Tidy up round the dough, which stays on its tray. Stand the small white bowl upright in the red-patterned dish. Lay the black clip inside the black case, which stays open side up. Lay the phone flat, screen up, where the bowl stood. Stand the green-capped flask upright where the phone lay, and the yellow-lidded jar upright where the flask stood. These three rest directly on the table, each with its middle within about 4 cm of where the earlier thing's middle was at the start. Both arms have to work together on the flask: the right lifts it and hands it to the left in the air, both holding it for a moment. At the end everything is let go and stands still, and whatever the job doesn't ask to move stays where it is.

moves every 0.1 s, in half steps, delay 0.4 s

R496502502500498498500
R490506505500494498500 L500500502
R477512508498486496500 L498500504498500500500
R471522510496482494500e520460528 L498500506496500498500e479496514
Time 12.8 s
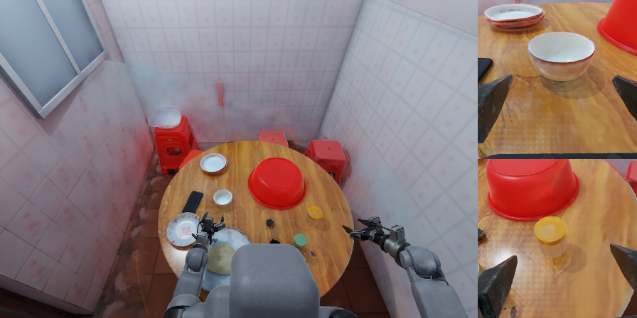C547 R630737374469555577593502536089e643696223 L468775406519526595598499480088e434767248

R463526515497476492500e523454540 L497500508494500498500e475496520
R459532515495474490500 L497500508494500500500
R455534518495474488477 L499498512494498498500
R453530520495472488478 L497496512492498499500
R451532518495470490483 L497496514492500497460e482500531
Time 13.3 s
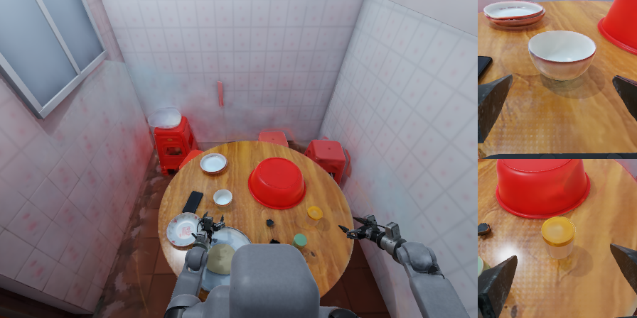C547 R623739377461557572588498548089e646693229 L467776407520529594598498480088e433767250

R455530520495472490495 L495494516492498497460e477496534
R455532518495472490500 L493498519490498499460
R453530520495472490500 L498498520488500499480
R453532520495472490500 L492498523488498499491
R453532520497472490500 L490494523488498497500e460488551
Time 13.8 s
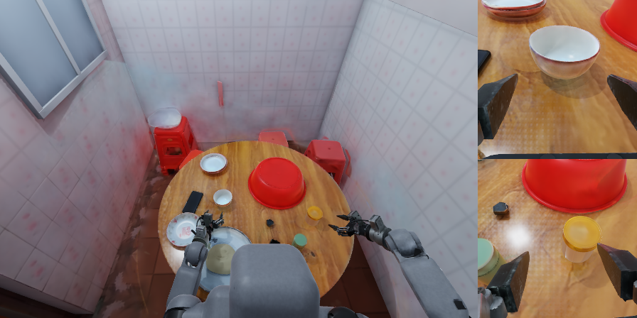C547 R612746381452563561574492566067e651688241 L467776410519535592598495481070e430768256

R455532518495472490500 L492496523488498495500e415462561
R455532516495472490500 L490498523488498501500
R453530520495472490500 L496500520488500501500
R453532518495472490500 L498500520486500499500e429448564
R453530520497472488500 L490500523486498499500e433444563
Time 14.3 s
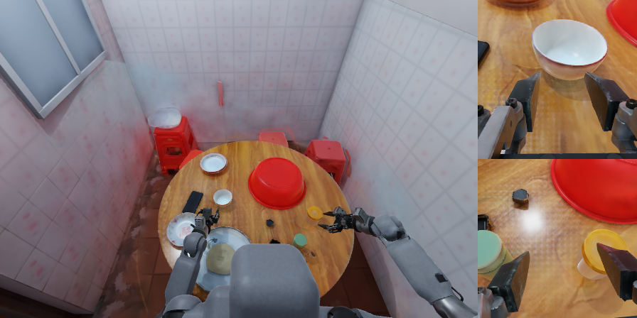C547 R600753386445569546555488583067e654686258 L466776414520545587598489484041e425766266

R455532518495472488500 L490498525488500501500
R453530518495472490500 L492500523488500499500
R453532520495472490500 L492500521488498499500e462452553
R455532520495472490500 L490500521488498499500e462448555
R453532520497472490500 L490498523486498499500
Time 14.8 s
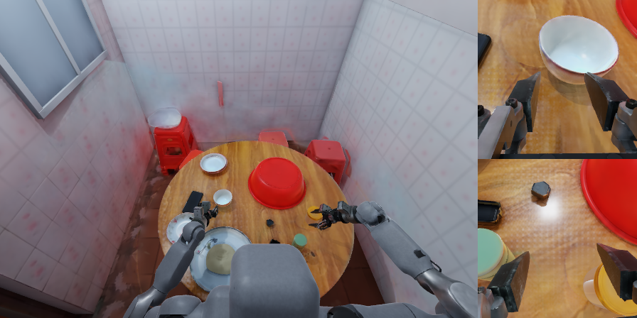C547 R588760390442576530531487594067e654685277 L464776419520555581598485486041e407754281

R455532520497472488500 L490498523486498499500
R455532518495472488500 L490498525488498499500e478450550
R453530518495472490500 L488500523488498499500e476446548
R455532520495472490500 L488500523488498501500
R455532520495472488500 L488498523488498499500
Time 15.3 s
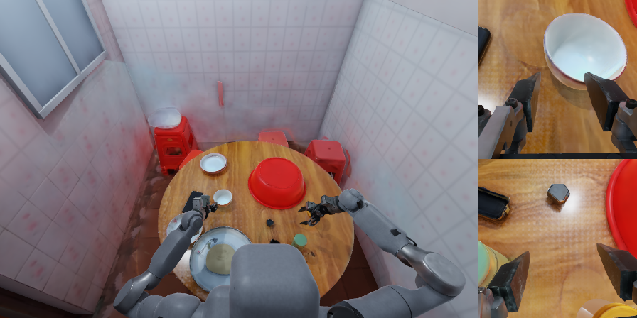C547 R576767394444582513505487599067e649685296 L463776424521564574598481489041e399744294

R455532520497472488500 L492500521486498497500e485448543
R455530520497472490500 L488500521488498501500e485444541
R455532518495472488500 L484498521490498501500
R455532520495474488500 L489500517492498499500
R453530520497474490500 L489500515492498501500e494460527
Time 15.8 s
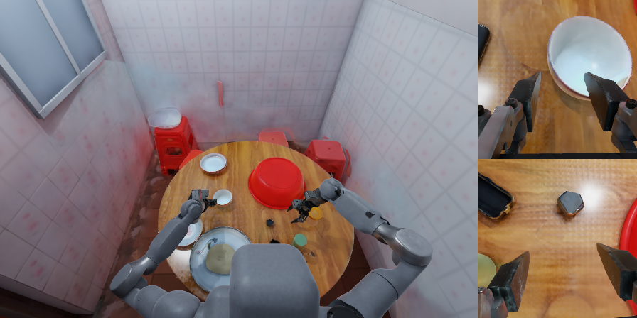C547 R564774398451587497479491597067e639685316 L462776428522572566597477493041e396734305

R475522512498484494500 L497500508e490458521
R479520510498486494500e455490536 L491498509496500502500
R481520510497484492500e449486538 L494500506
R475516514499482490500 L497500508496500498500
R485508509500490494500 L502500504e491464513
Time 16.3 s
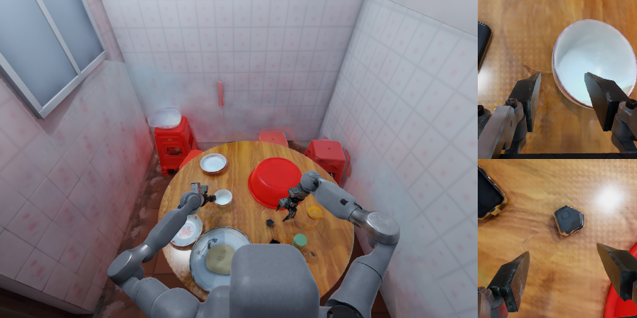C547 R553780402460590485456496590067e625685332 L461776432522577560597475496041e394724312

R489508509500494496500 L498500504e489458513
R492510507498492496500 L492500503
R486512505498492496500e466490521 L496502502
R488512503498492496500e467486519 L498500502498498500500e495470510
R494508506500492496500 L498500504e495462512
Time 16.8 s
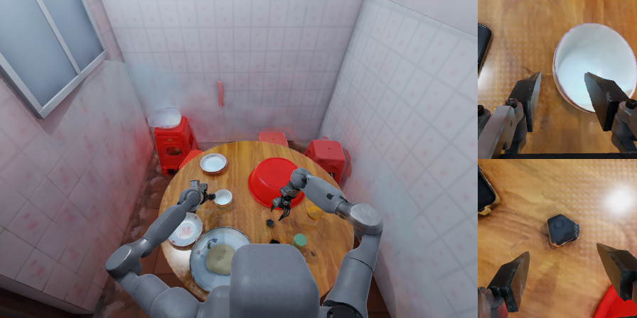C547 R548784404467592479446499584067e615684340 L460776433523578558597474496041e393718315

R493506509500494498500 L494498506
R492508507500494498500 L496502502498500498500
R494508500e481492510
R498506498e488490505 Le496480506
R504500502 Le496480506
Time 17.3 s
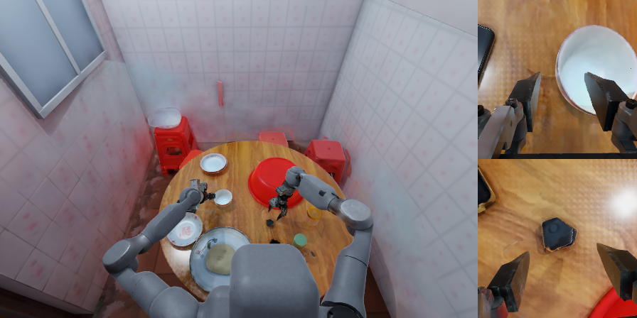C547 R545786405470592476440502580067e608683344 L460776434522579557597475497041e392712317

R502498504
hold
hold
hold
hold
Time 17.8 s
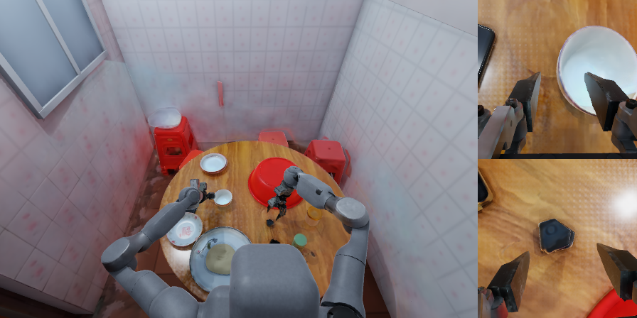C547 R544787405472593475439503579067e605682345 L460776434523579557597475497041e392709318

hold
hold
hold
R500504496 L502504500
R498508494 L502508502
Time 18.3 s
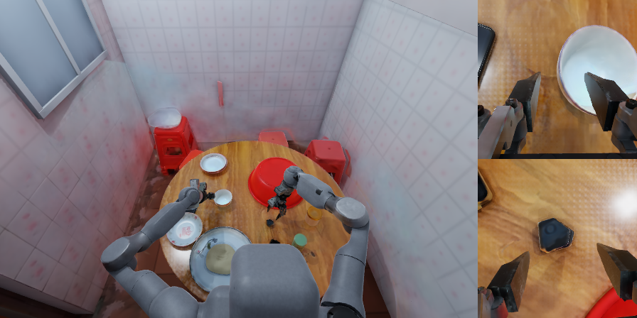C547 R544787405472593475439502579067e605682345 L459776434523579557597474497041e392709318

R497520488 L504520506
R495530486 L511530509e510488519
R494538480e492500503 L513538513e514484525
R493538483e490500505 L507532515
R497532486 L505526516
R497520492 L507516509
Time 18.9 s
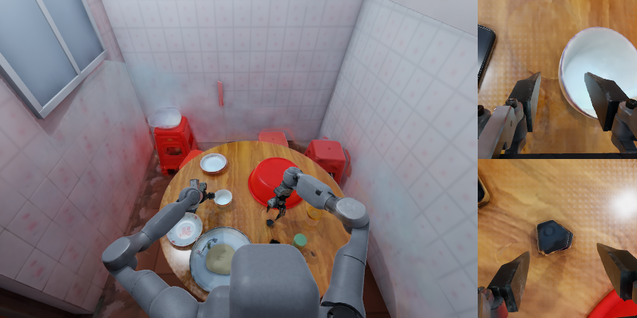C547 R543789405471593476439502579067e605682345 L460778435523579557596474498041e392709319

R497520490 L506516506
R495520490 L507516508e507484515
R495520490 L507516508e509480517
R497520490 L505512508
R497516492 L504508506
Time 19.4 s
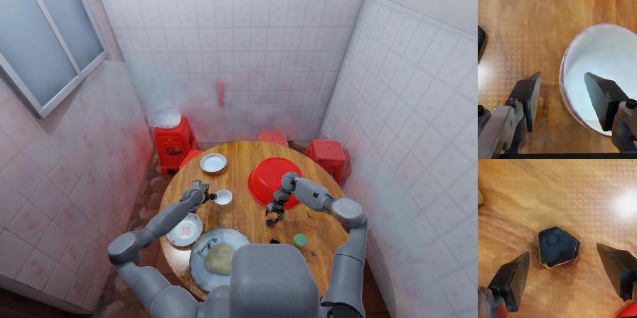C547 R542795402472593476439502579067e604683346 L461784439523579557597474498041e395708323

R498516494 L506510506
R498516494 L507512508
R500514494498502498460e492498503 L506510504498500502460e507488511
R500508496498502498460e494496502 L504506500498500502460e503486508
R502504500500500498460 L502498502500500502470
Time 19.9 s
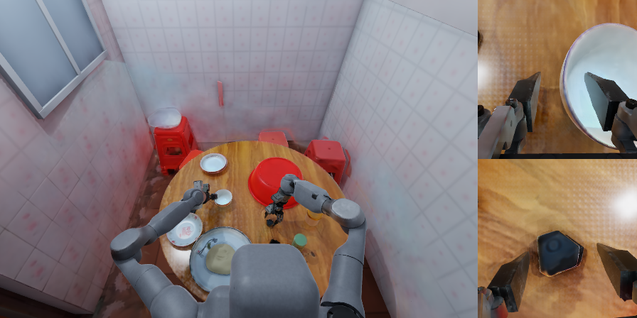C547 R541798402472593476439502579067e604685346 L462787440523579557597474498041e396706325

R502502500502500500460 L502500500500500500490
R502502500500500500460 L504500500
R502500498500500500460 L504500500
hold
hold
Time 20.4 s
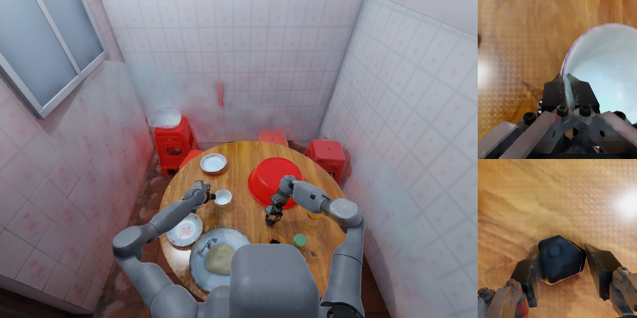C547 R540800401472593475439503579044e602685346 L462788441522580556597475498005e397705327

hold
hold
hold
R500494500 L502490498
R500488500 L500480498
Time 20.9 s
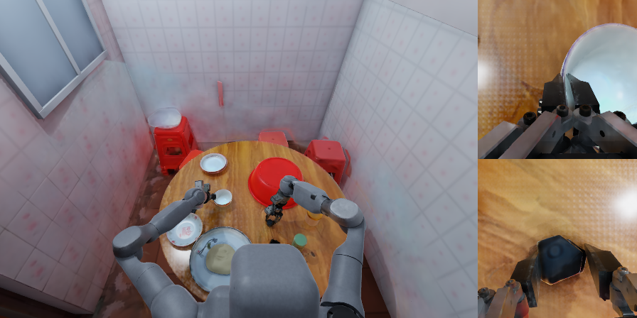C547 R541800401472593475439503579044e603684346 L463788441522580556597475498005e397705327

R500478498500506500490 L496458498502504500496
R500474494500510500490 L490442501502506500496
R497470488500516500490 L482438495502510498496
R495470484500520502490 L477442488504512498496e472454478
R496476474500524502490 L460462479502514500496e467452468
R498484470500530502490 L456478471502518502496
R497488464498530502490 L451488466500518502496
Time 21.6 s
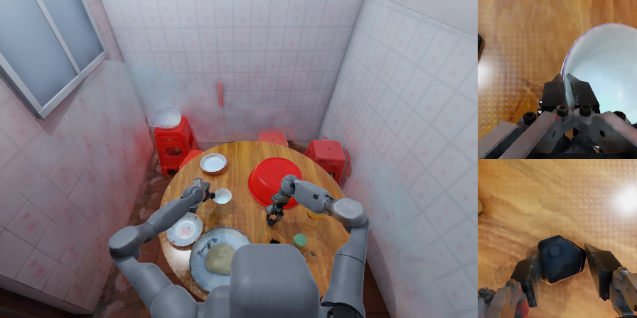C547 R541797400471593477444503583044e606682345 L462782439524580555597475494005e395701325

R497488462498530500490 L451488464500518500496
R497488462500530500490 L453486468502518498496
R495488462500528502490 L451488466502516500496e477464464
R497488462500528502490 L451490466500516500496e482460469
R495488462500530502490 L451486468500518500496
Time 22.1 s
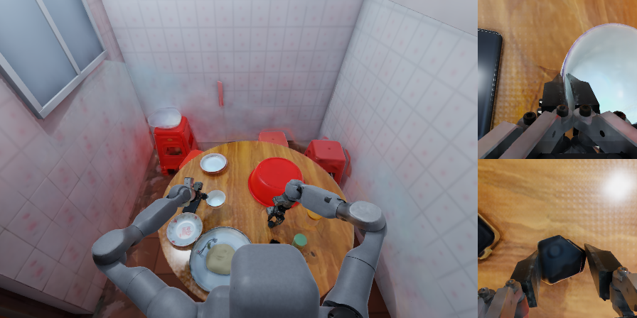C547 R541793395466593485467503594044e616677338 L453775432532580551595475479005e388694317

R495488462498530502490 L447490468500516500496
R495490462498528502490 L445492468500516500496
R495492464500528502490 L449496468500516500496
R495494462500530502490e524490472 L447496468502516500496e490478477
R495498458500530500490e518486477 L449498468502516500496e492476479
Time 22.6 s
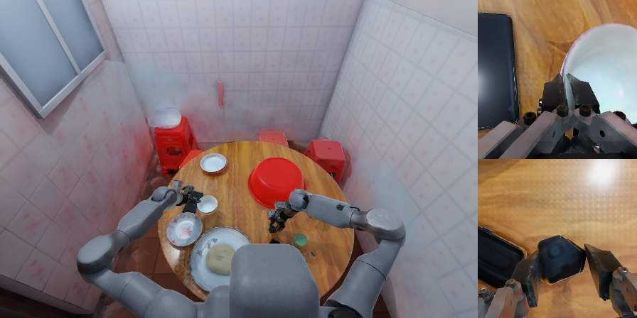C547 R542791387463593497498503600044e627676329 L442773422542580544589475462005e383687308

R501500460500528498490 L445500466500516500496
R497500460498528500490 L447500468500516500496
R495502460498530502490e515490481 L447500468502516500496
R495502458498530502490e505472488 L449498470502516500496
R503502460500528498490 L449500468500516500496
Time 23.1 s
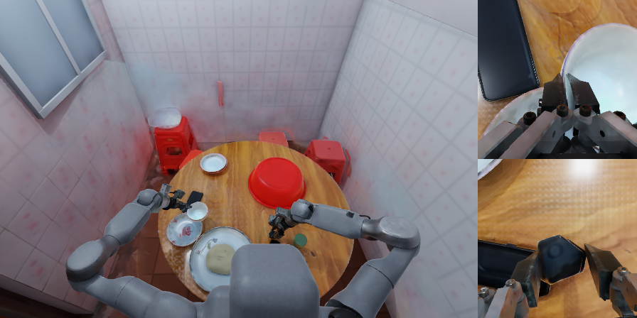C547 R543789380464593508526502597044e633674322 L431773412549580536581474447005e380684302

R501502462500528500490 L456508473500516500496
R497502460500528500490 L460516477502514500496
R497506464498526500490e498486500 L473528486500510500496
R494508470498518502490e489476509 L483534491500506500496
R501508482500512500490 L492530495
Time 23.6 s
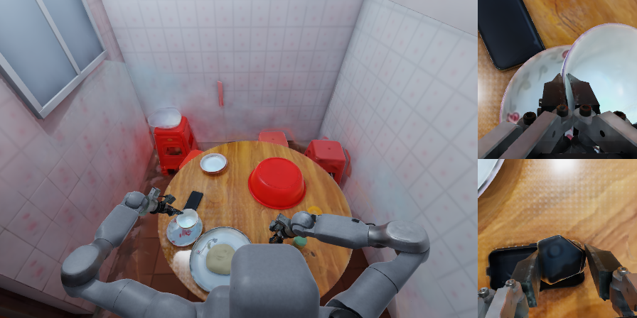C547 R543790373467593517550502587044e636673319 L421774404554580528572474435005e379683300

R499506486500508500490 L494524496
R497506490500506500490e481474516 L498520500
R497508490500506500490e475464520 L500516502
R504504496 L498516500500502500496
R502504494500504498490 L498514500
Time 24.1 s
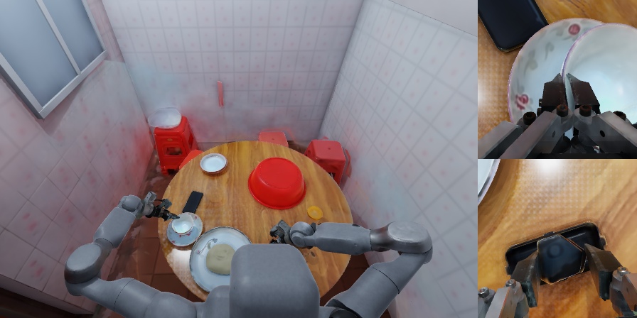C547 R544791367470593523565503576044e636671318 L416781401555579525567475430005e379685301

R500506496e479474516 L498514500
R496508496e473468518 L498514500
R502506498 L500508500
hold
hold
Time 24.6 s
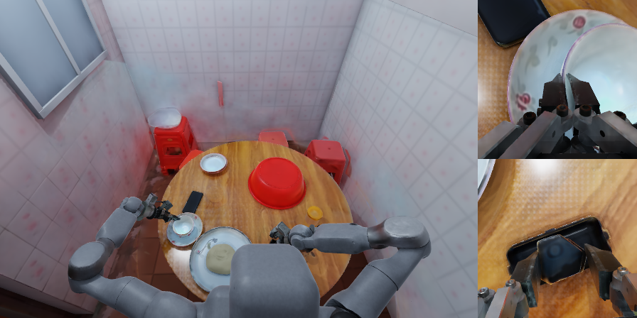C547 R544792366471593524569502572044e633666320 L416785401556580524567475430005e380686303

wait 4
R500506500
R500510498
R500518496
R500520496e479490518
R502520498e477486518
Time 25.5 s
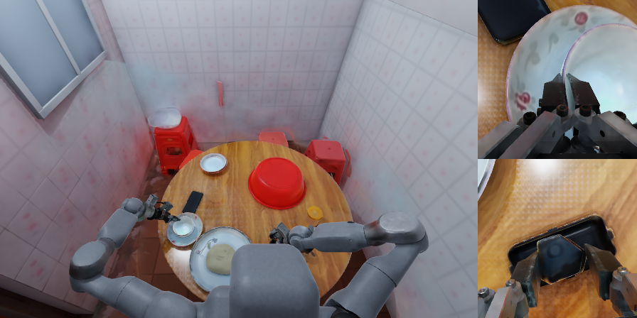C547 R544793365471593524569502572044e630663323 L416786401556580524567475430005e380686303

R504516498
R504514500
R502516498
R502514496
R500508496e492496507
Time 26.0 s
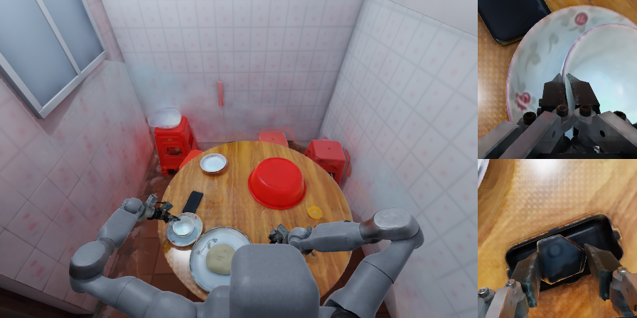C547 R543797365471593524569503572044e627662325 L416786401556580524567475430005e380686303

R500504498e492494505
hold
hold
hold
hold
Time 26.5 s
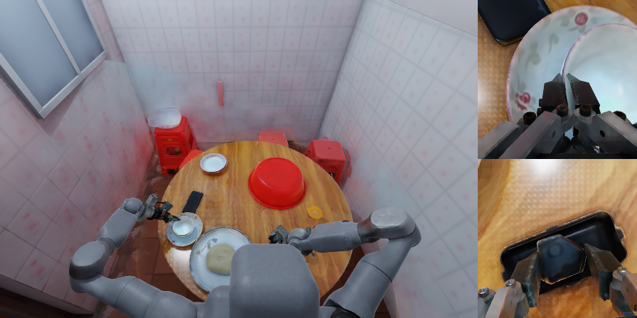C547 R543799365471593524569503572044e626662327 L416786401556579524567475430005e380686303

R500500500500500500514 L498500500500500500526
R500500500500500500514 L498500500500500500526
R500500500500500500513 L498502500498500500522
R500500500500500500505 L498502498498500500507
hold
hold
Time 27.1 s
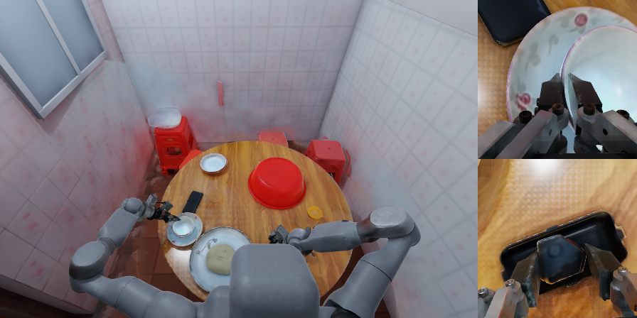C547 R543799365471593524569502572048e625662327 L416786401556579525567475430015e380686303

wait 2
R500492498 L498498498
R500484498502502502500 L494492496
R499476492506504506500 L486480497502498500500
R501472488511506509500 L480470496502496502500
R500476472517508515500 L482466501502494502500
R499482464522510518500 L489464509502492502500
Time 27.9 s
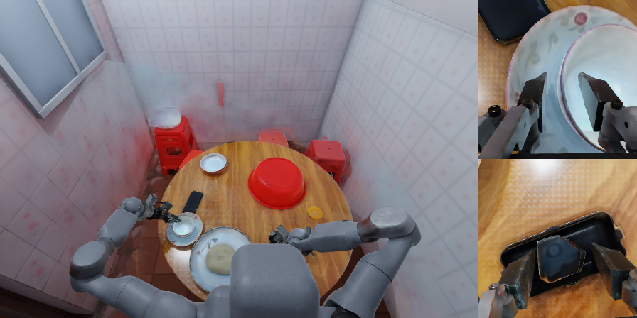C547 R543798365471593524569502572057e626662326 L416786401556580524566474430029e380686303

R499494442520512521532 L496470520504488504540
R501502434522512520532 L502476528506486506540
R507508431520512521523 L515486533506488504540
R513510433518514521507 L519492539504488504531
R530510445518514519500 L521500540504486506519
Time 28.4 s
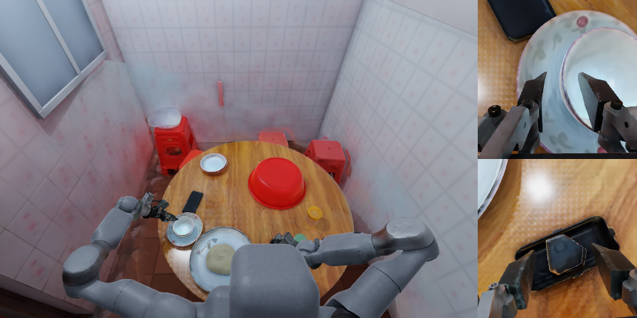C547 R543791363463583541573499568060e636665316 L412780401553581527571476433034e379684299

R538512451516512519500 L525502540504486506510
R553510464515514517500 L523508536504486504500
R562512471515514513500 L523508540504488504500
R565510479513512513500 L521512538504488506500
R563510483513512511500e524518398 L523510538504486506500
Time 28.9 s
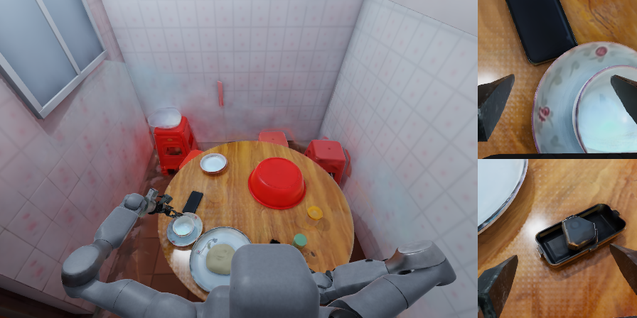C547 R545788352453563562579499561088e646677302 L415778410544582537580483442086e379684300

R564504495513510509500 L523512536502486504500
R562504499511510511500 L523510538502488504500
R563498515513510509500e503500464 L521510538504486506500
R560502517513508507500 L517512539504486506500
R558500518510504505500 L523512536504486504500e519494535
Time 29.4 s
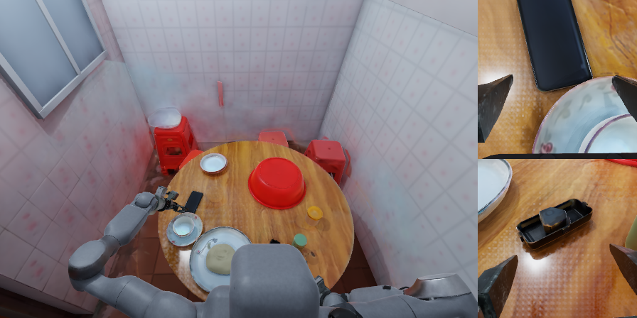C547 R558788347451547574584501554088e653683282 L419781420535582545587488453087e381685305

R557502516508504503500e497482532 L521510538504486504500e521492536
R533506507e499490510 L510506521502494506500
R529502508502502502500 L508506519502494504500
R531496512 L506506522502490504500
R533500509 L512506523502492502500
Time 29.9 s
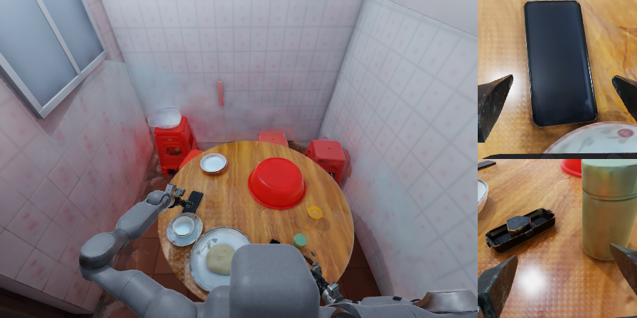C547 R572786350453534581587503549088e654683273 L424784430526582552593493465087e384686312

R520502504502500500500e503498482 L509500515
R517498507e504504470 L503500514502496502500e509486515
R519498507 L501500514e511482515
R519498509 L503500512502498502500
R517498509 L499500510502496502500
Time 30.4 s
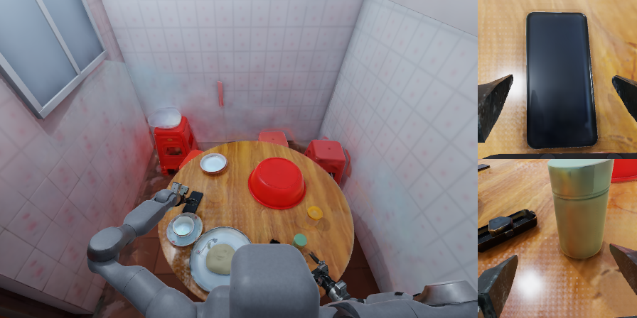C547 R580787352453533582587504549088e654679277 L427786435520582554595497470087e387686317

R513498507 L501500510
R513498507 L505502510502496500500
R514498505 L503500512
R510498503 L503498508e509488511
R504498504 L500496506e507486509
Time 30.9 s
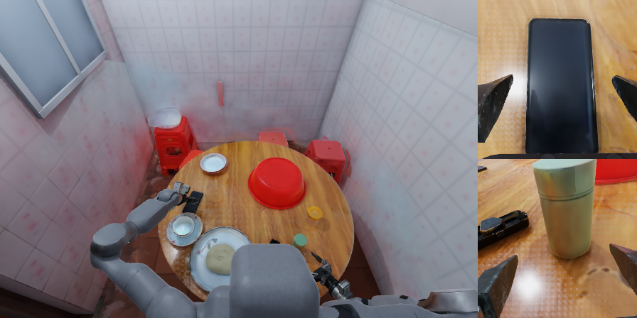C547 R583787353453532582587504548088e654679272 L428787437517581556596498473087e389684320

L496498502
L498498502
L500496504
L500496504
hold
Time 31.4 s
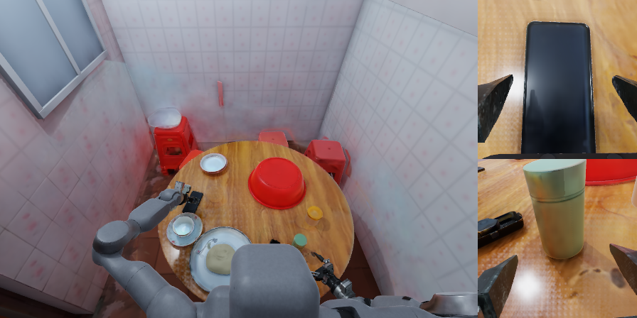C547 R585786354453532583588503548088e654679270 L428787438516581556597498474087e391683321

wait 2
R498502504 L498502500
R497504508 L498506500
R492506521 L500514500
R488508529 L500522498
R483508539 L500530498
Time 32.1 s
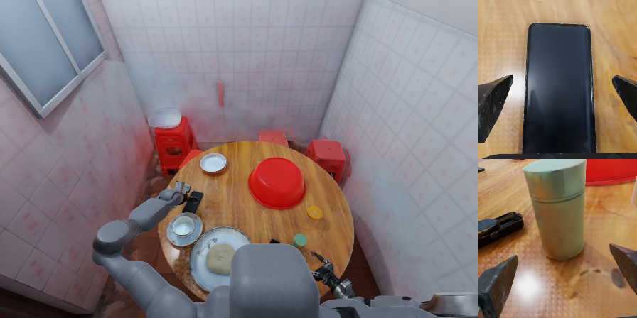C547 R585787354453532583588504548088e654679269 L428787439516581557597498475087e391683322

R480510546 L498534498e511504513
R487504533 L498524498e509500511
R490502531 L496520496
R488508529 L498516500
R486504531 L500522498498502502500
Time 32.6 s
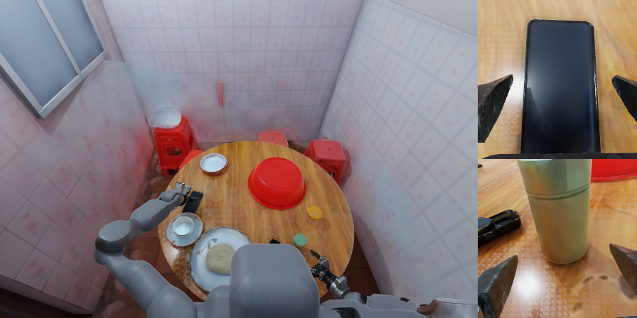C547 R582790359453533582587504548088e655686266 L428791439517580557597498475087e392684323

R492500521 L500516498
R493500517 L500512498
R495502516 L498512498
R493500517 L500514498
R495500516 L500512498
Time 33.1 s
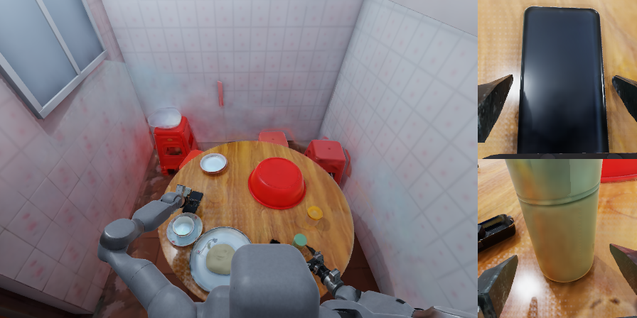C547 R579792366453532582588504548088e654695261 L428795439516581556597499474087e393685325

R495500512 L500510496
R497500512 L498510498
R495502512 L500510498
R497500510502500500460 L500508498500500500460
R498498506502500500460 L500504498500500500460
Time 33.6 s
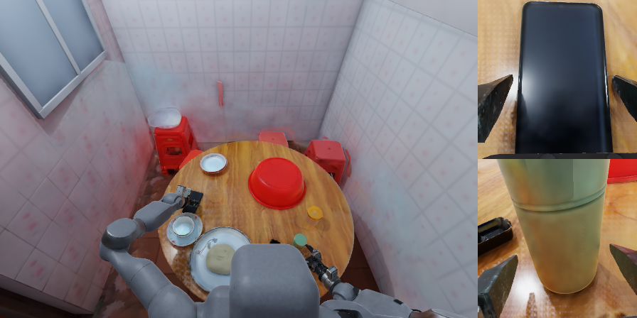C547 R578793369453532582588504548088e654699260 L428797439516581556597499474087e394686326

R500496504502500500460 L500504498500500500460
R500496502502500500460 L500504496500500500460
R500498502502500500460 L498504496500500500460
R500498502502502500460 L498504496
L498504496
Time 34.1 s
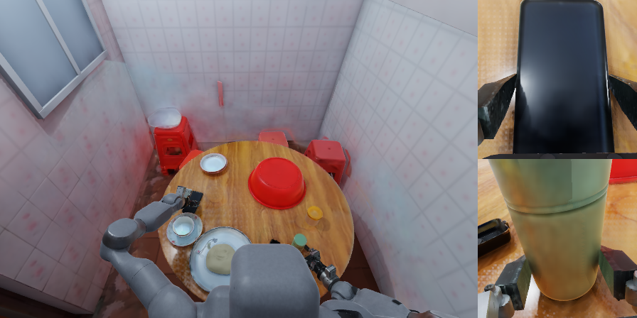C547 R577794370453532583588503548060e653702259 L428798439516581557597499474080e394687326

L498504496
L498504496
L500502498
L500502498
hold
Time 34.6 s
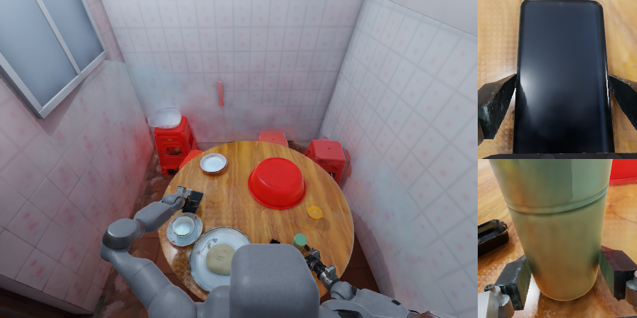C547 R577794371454531583588503548060e653702259 L428798439516581557597499474080e394687326

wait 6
R500490500 L504502500
R498482502500498500490 L506502502
R491472507500496500490 L514494505
R485468511500494500490 L523488508
R471468518500490500490 L537480511
R464468527500488500490 L547472514
R458472533502486500490 L551466516
R455476536502486502490 L552460520
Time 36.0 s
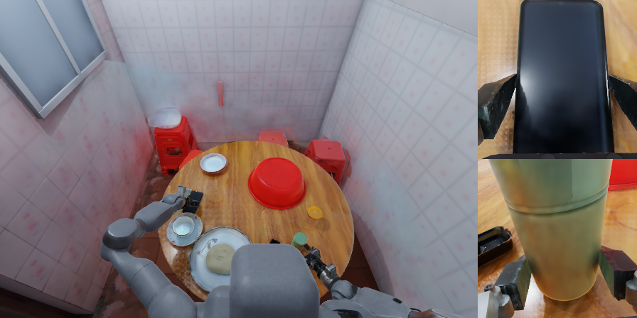C547 R576790371453531583587503549060e654700260 L429798439515581556597499475080e394687326

R455480538502488502490 L556466520
R457480539502490500490 L562474517
R457480539502488500490 L561478513
R457478539502488502490e482562499 L561478513
R457480541502488502490e480564504 L561480513
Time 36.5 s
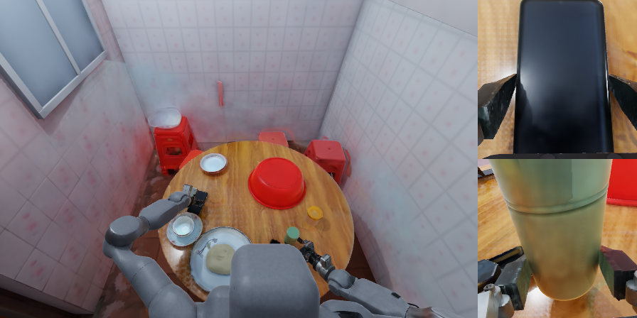C547 R565785376444532576581504558060e653703260 L437796439515582555597499474080e396686328

R457480539504490502490 L561480515
R457482539504488500490 L561480513
R453488536500488500490 L561478515
R455488540500488502490 L561478515
R453488538502488502490 L561480513
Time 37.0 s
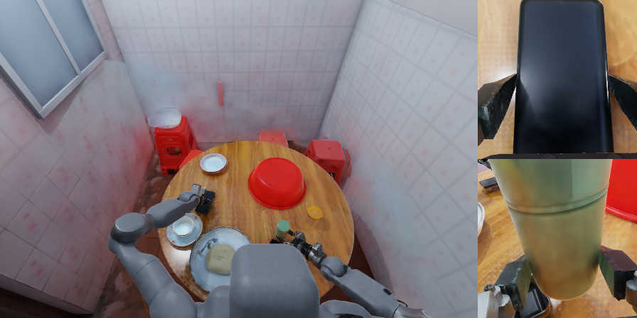C547 R554782384436532570574504567060e649717261 L450796439515582555597500474080e400686332

R455492538502488500490 L559480513
R453494536500488500490 L561480513
R453494538500488502490e465550541 L559480515
R453492538500486502490e463548543 L557484514
R472494526500492502490 L537484513
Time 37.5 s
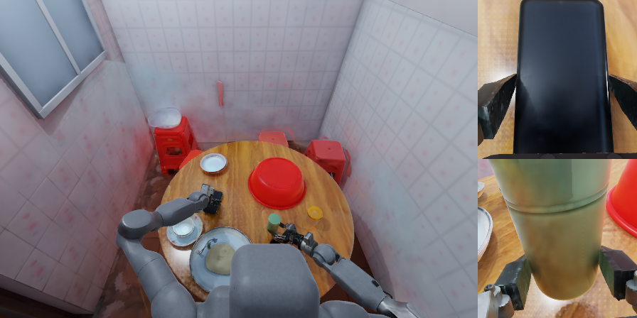C547 R540780393428531562566503575060e643730269 L463795438515582555597500474080e404687336

R478492526502496500490 L527490514
R473498520500492500490 L521492516
R469496518500492502490 L525494514
R483496515 L517488517
R485500511500496500490 L511490517
